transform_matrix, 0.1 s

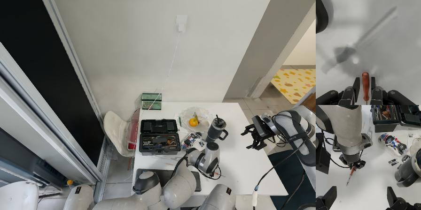R 356 -596 334, 4 50 -86, 100 -7 0, 89. L 286 -469 14, -10 -24 -97, 93 -37 0, 24. Camera -88 -31 1146, 69 -3 -73, -3 -100 2
right matrix: 0.063 0.997 0.038 0.356 0.863 -0.074 0.501 -0.596 0.502 0.001 -0.865 0.334; gripper: 0.089
left matrix: 0.356 0.929 -0.098 0.286 0.897 -0.369 -0.242 -0.469 -0.262 -0.002 -0.965 0.014; gripper: 0.024

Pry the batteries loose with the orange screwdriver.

right matrix: 0.061 0.997 0.038 0.356 0.862 -0.072 0.501 -0.596 0.503 0.002 -0.865 0.334
left matrix: 0.363 0.926 -0.099 0.285 0.895 -0.377 -0.240 -0.467 -0.260 -0.001 -0.966 0.014; gripper: 0.000
